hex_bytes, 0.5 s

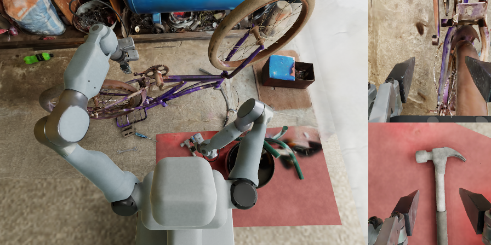R 50 1358 253, -26 95 20, 84 12 53, 50. L -284 857 568, 3 97 26, 27 24 -93, 59. Camera 1507, -1 95 30, 100 1 0

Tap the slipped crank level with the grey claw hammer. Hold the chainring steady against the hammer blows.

done
